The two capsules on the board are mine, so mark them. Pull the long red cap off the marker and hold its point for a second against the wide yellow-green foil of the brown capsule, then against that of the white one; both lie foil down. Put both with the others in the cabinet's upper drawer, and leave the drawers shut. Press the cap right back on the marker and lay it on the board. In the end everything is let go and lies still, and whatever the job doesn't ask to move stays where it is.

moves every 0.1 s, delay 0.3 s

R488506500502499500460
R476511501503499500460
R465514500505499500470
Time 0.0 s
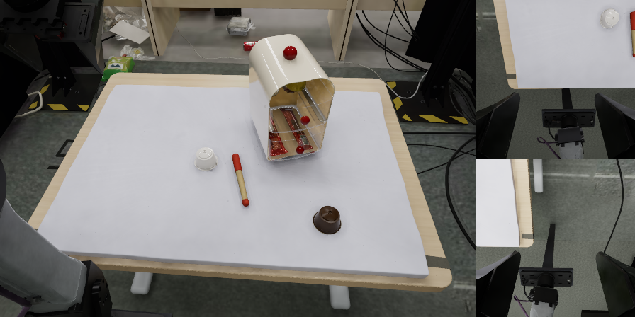C549 R613568340502590544600501492087 L438567353503588547600501491087

R461509501509500500492
R462507502512501499495
R476501504510503500500
R476502506510504500500
R474504508510504500500
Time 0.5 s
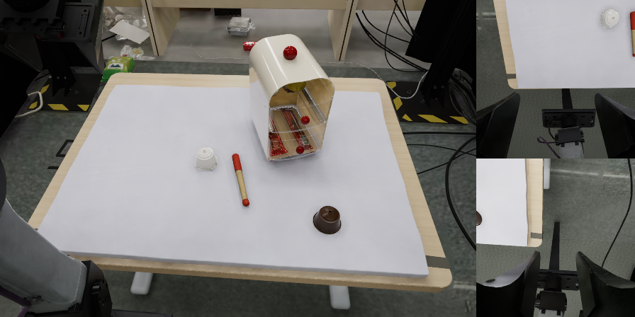C549 R598577339499589545600502499040 L438567353503588547600501491087

R464510504510502500500
R473504504510503500500
R474503506511504500500
R472504507512504501500
R465508505511503501500
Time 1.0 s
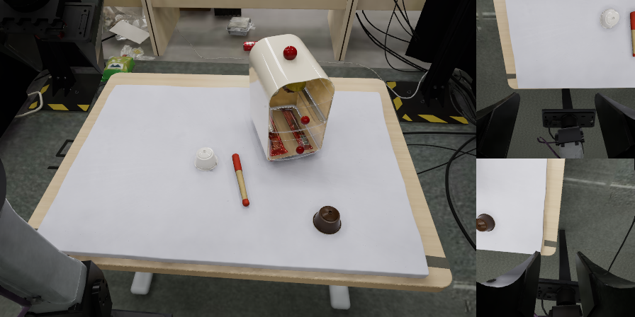C549 R586583340498587548600501502040 L438567353503588547600501491087

R474503506510504501500
R474502508511504502500
R471504508512504502500
R464509506511503502500
R473504506510504502500
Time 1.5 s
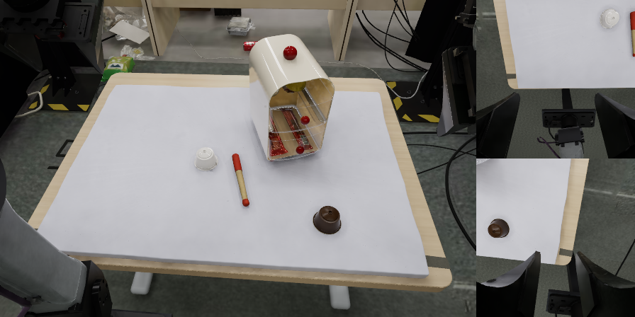C549 R574589341498584554600501503040 L438567353503588547600501491087

R473503509510505502500
R470508510510504501500
R463514509509502501500
R472512508508503501500
R472510509508504502500
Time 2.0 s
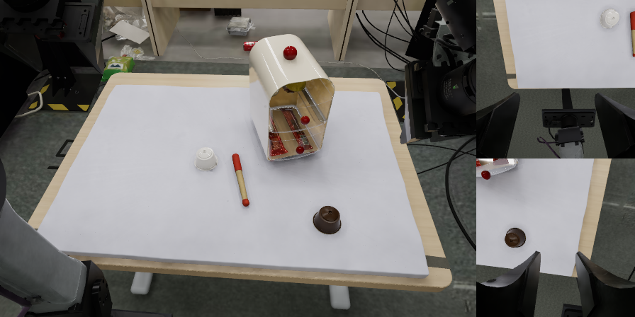C549 R561593341496579561600501506040 L438567353503588547600501491087

R468509509510504502500
R461513508510502501500
R470511508508503501500
R471510509508503502500
R469509509509503502500
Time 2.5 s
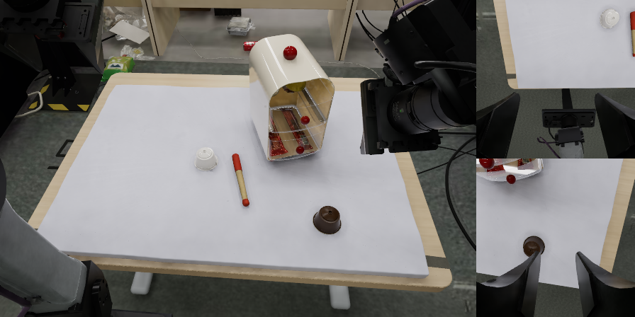C549 R545601342494575566600500509040 L438567353503588547600501491087

R461514507509502502500
R470511506508502501500
R470510507508503502500
R468508508510503502500
R460512507510502502500
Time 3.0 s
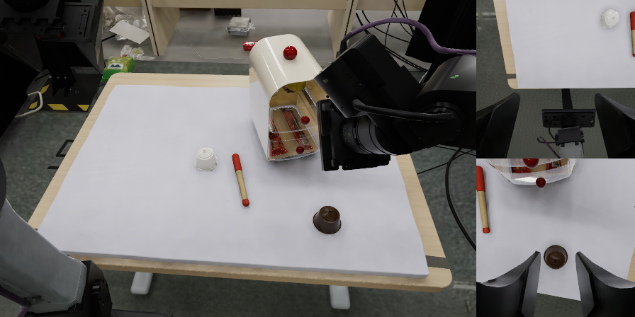C549 R533608343493572570599499511040 L438567353503588547600501491087

R467506507509502503500
R465501510510502504500
R460497512511502505500
R452501511511501505500
R461500508509501505500
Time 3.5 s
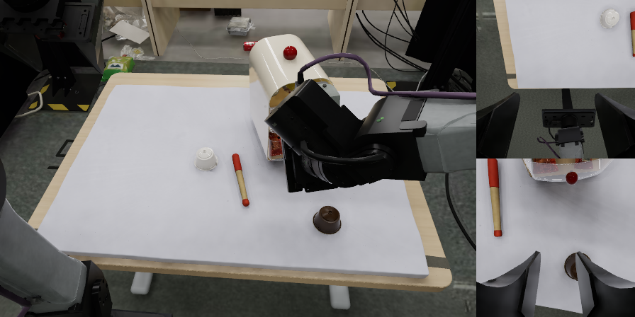C549 R523616343493569572599496513040 L438567353503588547600501491087

R465499508509502505500
R467496509510503505500
R465497509510502505500
R469498507508502504500
R475496507507502503500
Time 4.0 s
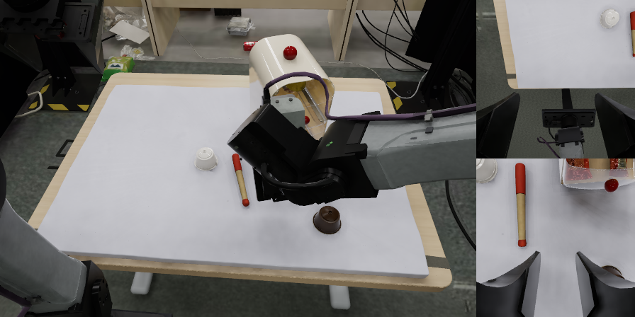C549 R510621344491564577599497515040 L438567353503588547600501491087

R478493507507502504500
R480493506507502503500
R483494505506502503500
R483494505506502503500
R484494505505502503500
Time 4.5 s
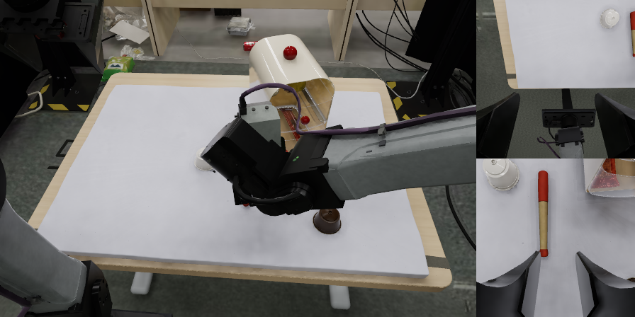C549 R502624345489560579599497515040 L438567353503588547600501491087

R484494504505502502500
R485494504505502502500
R488493503505502502500
R491493503504502502500
R492492504504502502500
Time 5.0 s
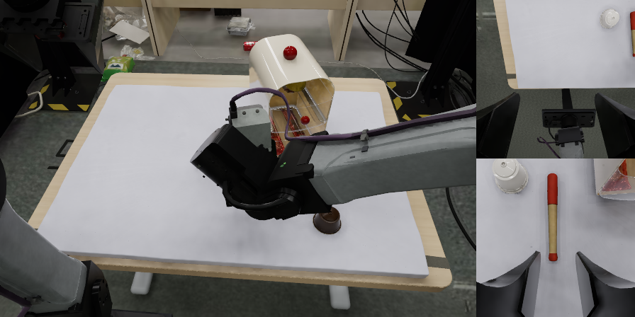C549 R499625346489559580599497516040 L438567353503588547600501491087

R492492503504502502500
R492492503504502502500
R492492503504502502500
R494493503503501502500
R497496502
R499498501
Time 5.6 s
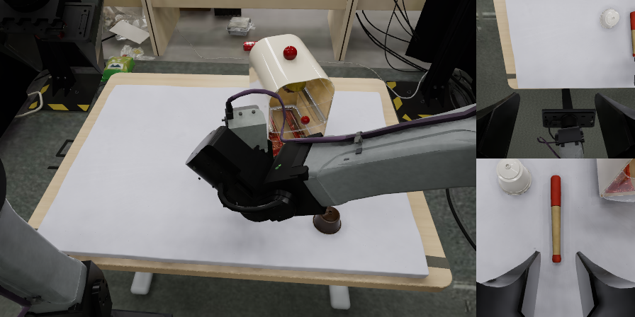C549 R497625346489557581599497515040 L438567353503588547600501491087

hold
hold
hold
hold
R500510506
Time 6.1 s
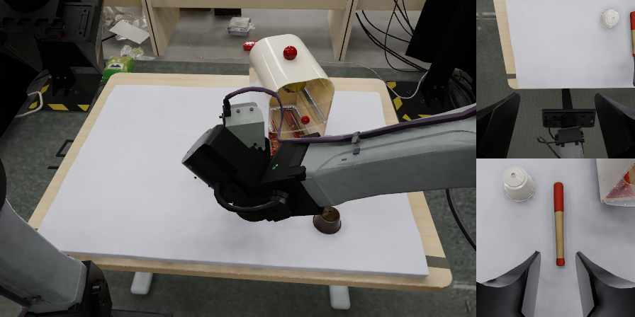C549 R497623347489555583599498514040 L438567353503588547600501491087

R500517511500498500500
R501518511
R503520509499497499500
R507522508498497498500
R510526507498497497500
R510527505497497496500
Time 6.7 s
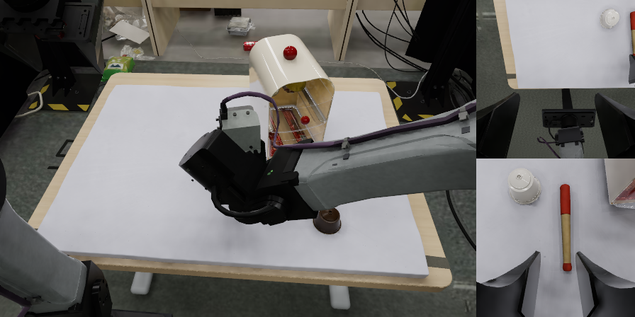C549 R494625348487553584599501515040 L438567353503588547600501491087

R509524503497497496500
R508521501497497496500
R509521501497497496500
R510522500497497496500
R511524500497498495500
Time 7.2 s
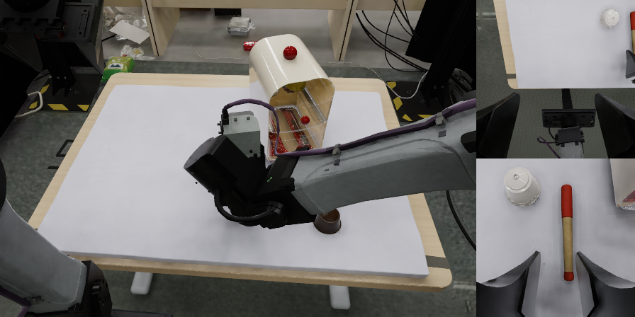C549 R494630350486553584599502515040 L438567353503588547600501491087

R511521500497498495500
R511517500497498496500
R511514500497498496500
R512513500497498496500
R512513500497498496500
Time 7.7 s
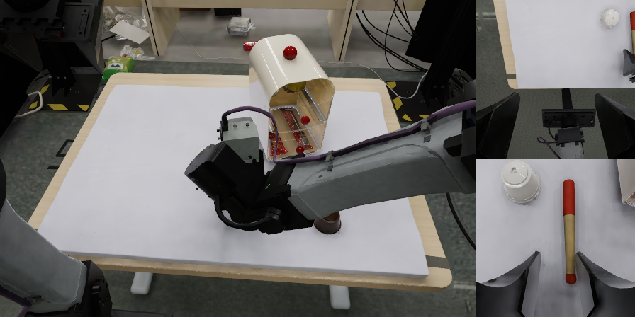C549 R493633350486553584599501516040 L438567353503588547600501491087

R512513500497498496500
R509509500497498496500
R504504500498498498500
hold
hold
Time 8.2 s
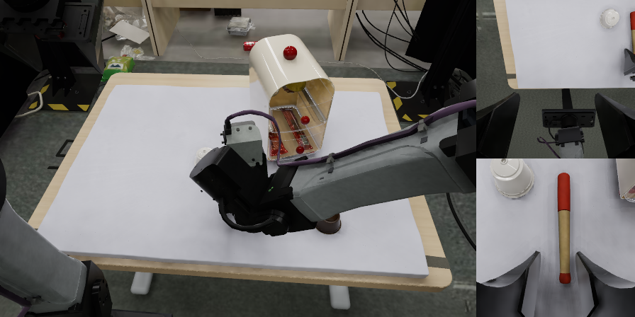C549 R496636350487555583599499516040 L438567353503588547600501491087

hold
R501498500
R501498501
R501498501
R500498501
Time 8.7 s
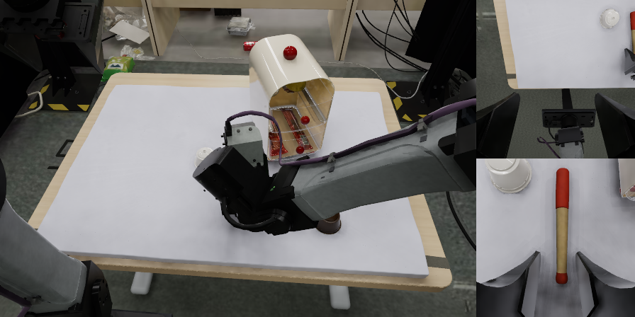C549 R496637350486556582598498518040 L438567353503588547600501491087

R500498500
R500498500
R500498500
R500498500
R500498500
R500498500
R500498500
R500498500
R500498500
hold
R500498500
R502498502501500500486 L503505498501504499460
R503497504501500500486 L506511497502508498460
R503497503501500500466 L511519494504514496470
R502497503501500501473 L516520492508520494492
R501485502501500501488 L519520492511524492495
R500473500500499501490 L520519495513526491500
R493471490500492500490 L522521498514527491500
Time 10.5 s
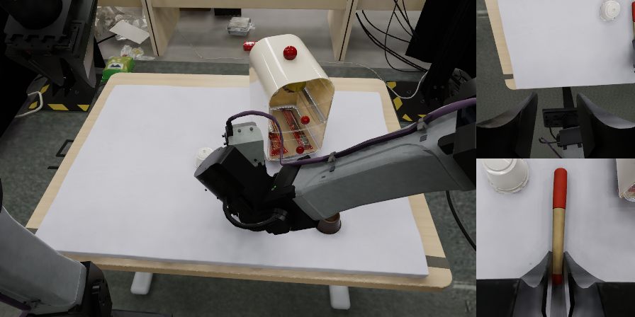C549 R497637350486556582598498518011 L440575349511589544598498481041

R485471479500485501490 L523522498514528491500
R479480471500478500490 L524522498514529491500
R477492464500474499490 L524520498514529490500
R474495466500471501490 L524520497515529490500
R472493472501470503490 L524521496514529490500
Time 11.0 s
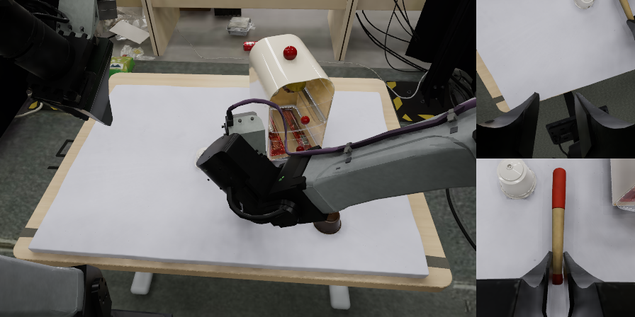C549 R496631347478557580596497528011 L446588345532584544588491453041

R474487481502470505490 L524521494515529490500
R473483485502470507490 L525520494515529489500
R476482490502470507490 L525521493514529489500
R477482493502469507490 L525520493514529489500
R481483498502470507490 L525521492514529488500
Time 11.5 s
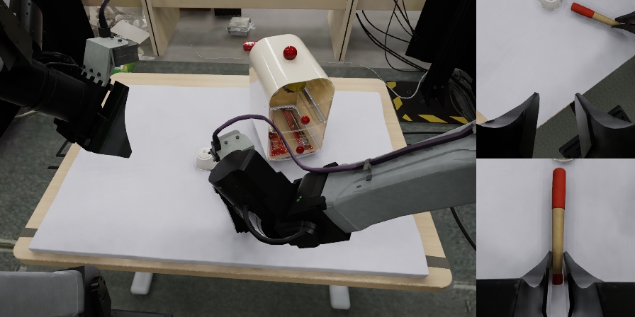C549 R491634337455560566581496559011 L452601341553576538568488428041

R483483498502469507490 L524524491513528488500
R483483496502468507490 L524525490512528487500
R483482495502467507490 L525525490512528487500
R483482494503467508490 L524522490511526487500
R483482494503467508490 L523520490511525488500
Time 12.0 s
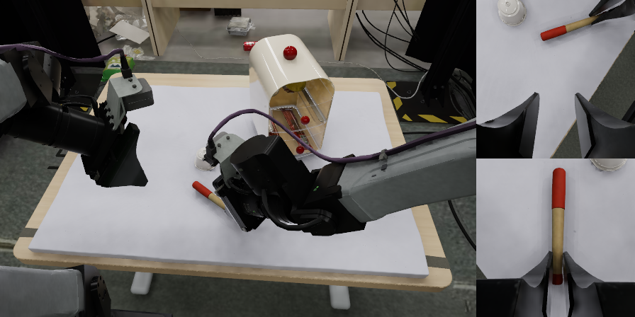C549 R490634337437562547559499581011 L458613337571567524539491408041

R483481494503467508490 L521514491510520489500
R483482494502467507490 L519510492508517489500
R482483495502467507490 L516503493506511490500
R484487494501466505490 L514498494503507491500
R488498491499469503490 L512495493501503492500
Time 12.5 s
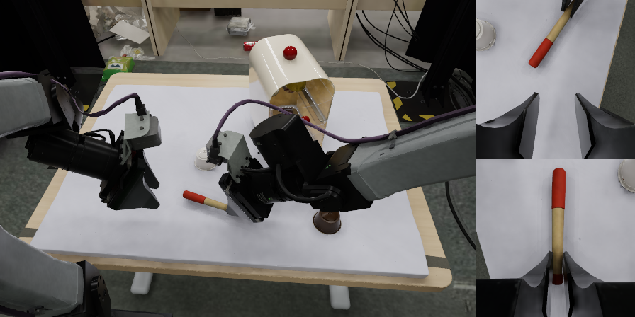C549 R489632337424560526533500595011 L461622335579561511516497401041

R492507489498471500490 L511494493499502493500
R495516487497477500490 L511495492498501493500
R495518488497482500490 L511495492498501493500
R495518490497487501490 L510496492497501493500
R494515493497491501490 L507496494497500495500
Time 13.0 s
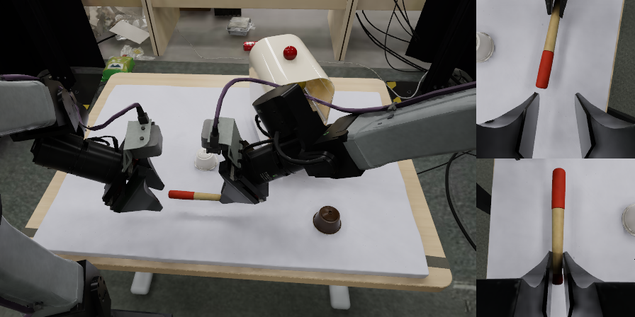C549 R486629338418557502501498600011 L463623335581558510510502401041

R493512495498493502490 L504497494497500497500
R493511497498494502490 L502499495497500498500
R493512498498495502490 L501500496
R493512498498495502490 L500501497
R493508499499496503490
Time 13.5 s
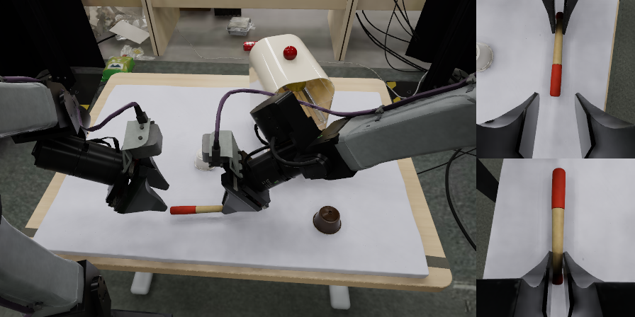C549 R487634336419558496495500600011 L465621334584554509510500400041

R492505499499496504490
R492503499499496504490
R492503499499496504490
R493504499499496503490
R493504499499496503490
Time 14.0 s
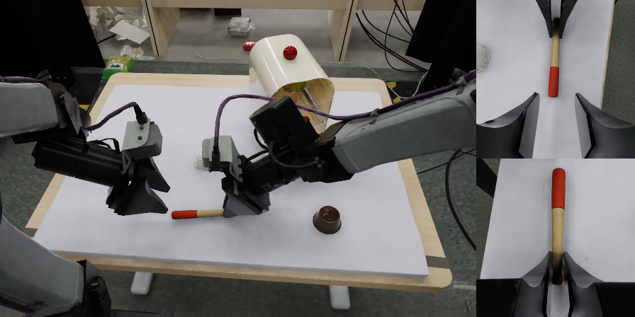C549 R487635336419558496495500600011 L465621333584553508510499400041

R493502499499497503490
R493498501500498503490
R495497501
R496496501
R498497501
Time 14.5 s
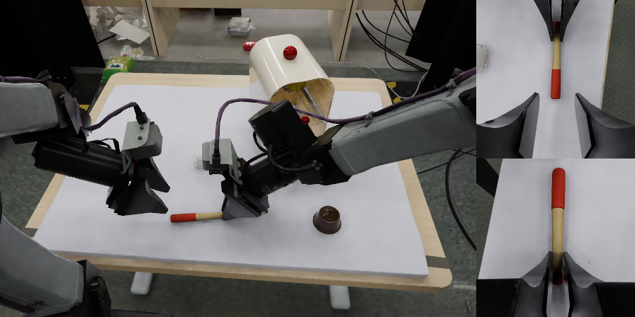C549 R486637335418557493492502600011 L465621333584553508510499400041

R499498501
hold
hold
hold
hold
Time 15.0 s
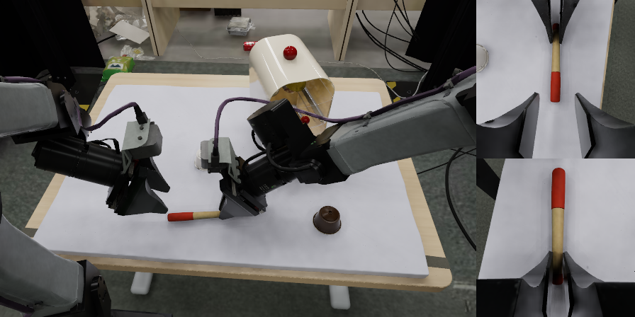C549 R485636335417556492492501600011 L465621333584553508510499400041

L503509501
L506518502
L505517504
L504516508
L502514511504498501500
L503515510503498501500
L502513510503498501500
L501510511503499501500
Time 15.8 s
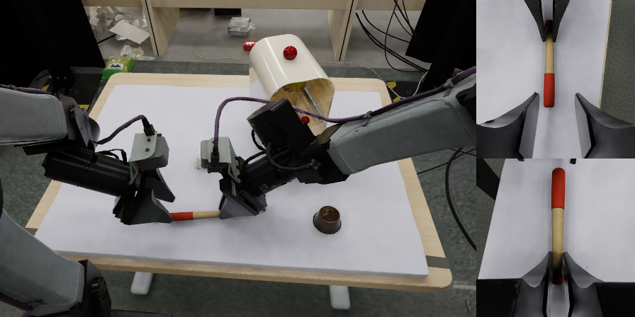C549 R485636335417556492492501600011 L467628331584554506509497400041

L500509510503499501500
L500509509
L500509507
L500508508
L500506507
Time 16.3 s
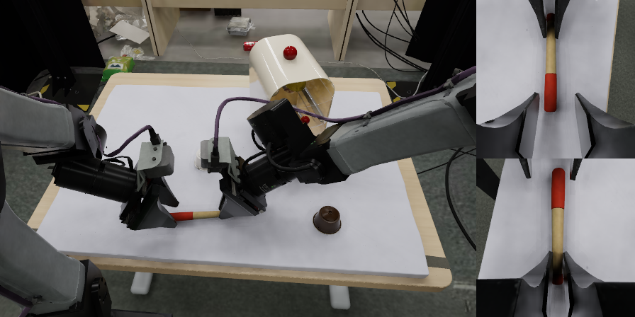C549 R485636335417556492492501600011 L467632332584554506509497400040

L500503507
L500501507
L500500506
L500500506
L500500506
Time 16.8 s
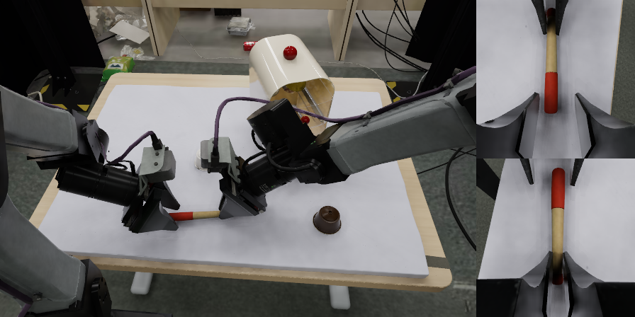C549 R485636335417556492492501600011 L467634332584554506509498400040

L500500505
L500500504
L499500503
hold
hold
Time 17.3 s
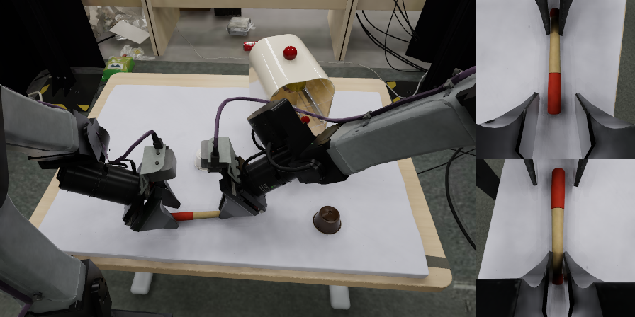C549 R485636335417556492492501600011 L468635334584554507510499400040

hold
L500504500
L500509500
L500508500
L500506498
L500503499500500500486
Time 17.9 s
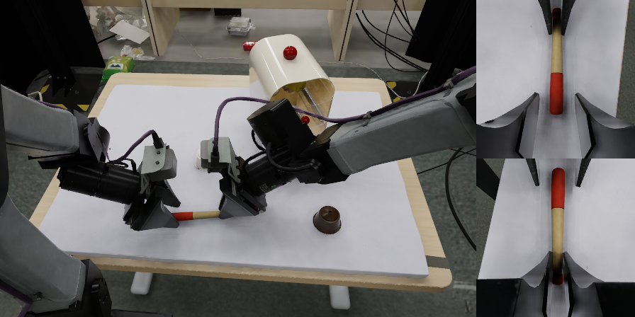C549 R485636335417556492492501600011 L467635334584554508510499400040

R500501500 L500502498500500500486
L500502498500500500476
L500502497499500500483
L500501498499500500490
hold
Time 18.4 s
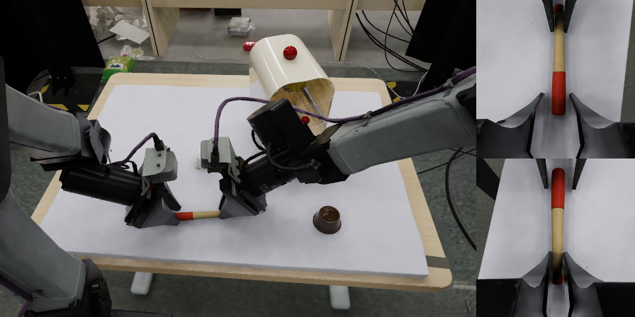C549 R485636335417556493492501600011 L467637334584554508510500400018

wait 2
R501503499500500499490 L497501499500500501506
R502505500500501497490 L495501499500500502500
R504507501500501496490 L493502499499500503500
R507509502500502495490 L492503499499500504500
R509511502500503494490 L491504498499500505500
R510514502500503494490 L489505499499500506500
R513514502500503493490 L489505499499500506500
R516514502500503493490 L488505499499499506500
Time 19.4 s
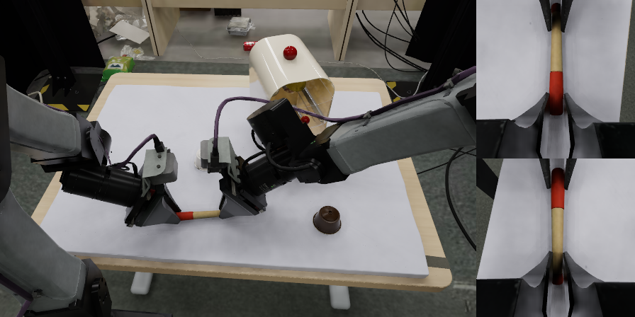C549 R485637336418556493492500600011 L467637334584554508510500400015

R519515502499503493490 L488505499498499506500
R523514502499503493490 L488505499498499506500
R527514502499503493490 L489504498499500506500
R530513502498504493490 L489504498499500507500
R534510502498504493490 L489503498499500507500
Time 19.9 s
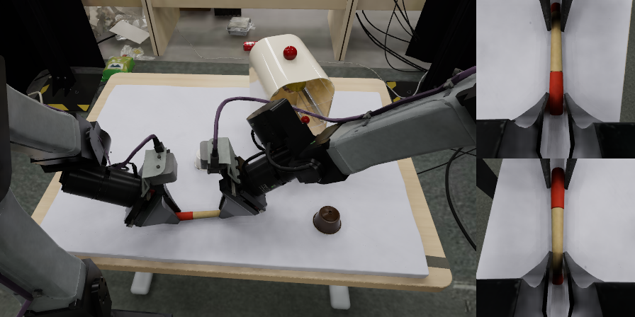C549 R485637336418556493491499600011 L467637334584554508510499400015

R537507503497505493490 L490501499499500506500
R540505505497505492490 L491500500500500506500
R541505506497506492490 L492501502501500507500
R541505506497506492490 L491502502501500509500
R540506505496506492490 L490503502501500510500
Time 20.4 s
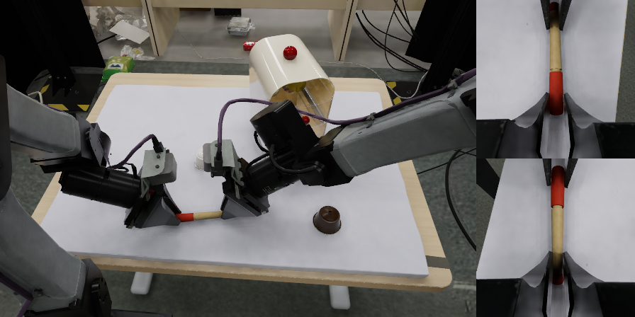C549 R487636335417555493489497599011 L468636333585552507510497401015

R538504506496505494490 L491503502501499508500
R536504505496504495490 L491504502500499507500
R532503504497503498490 L495503502500499503500
R520500499498499502490 L502500502501500498500
R512497493499497503490 L504499502
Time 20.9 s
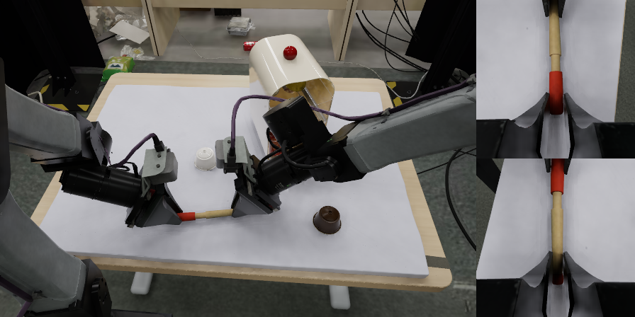C549 R496637338418558494493500600011 L467637333583556507509499400015

R508497492499497502490 L504498502
R506496492 L503497503
R505496493 L503497503
R505496493 L503497503
R505496493 L503497503
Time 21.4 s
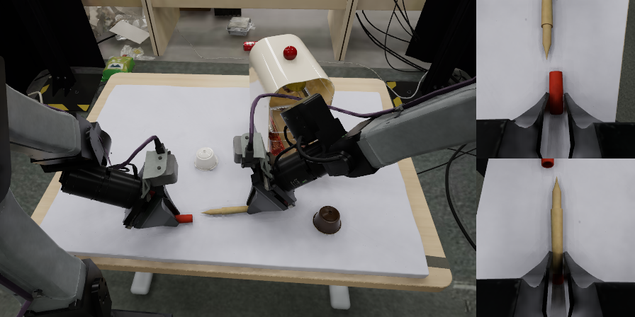C549 R498637338418557494493501600011 L467637333583556506509498400015

R505496494 L503497503
R503496496 L503498503
R502498498 L503498502
L503498501
L502498500
